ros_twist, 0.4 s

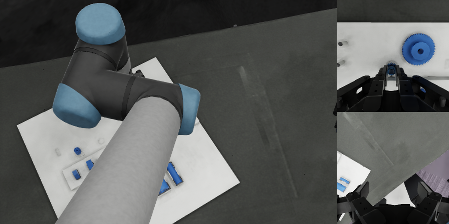R 325 -254 320, 1 -2 -100, -66 -75 0, 85. L 609 88 42, 0 0 -100, 28 -96 -1, 14. Camera 239 64 777, 39 -10 -91, -24 -97 0

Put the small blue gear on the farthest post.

right_twist: {linear: {x: 0.000, y: 0.000, z: 0.000}, angular: {x: 0.00, y: 0.00, z: 0.00}}
right_gripper: {position: 0.085}
left_twist: {linear: {x: 0.030, y: 0.148, z: 0.071}, angular: {x: 0.00, y: 0.00, z: 0.00}}
left_gripper: {position: 0.000}
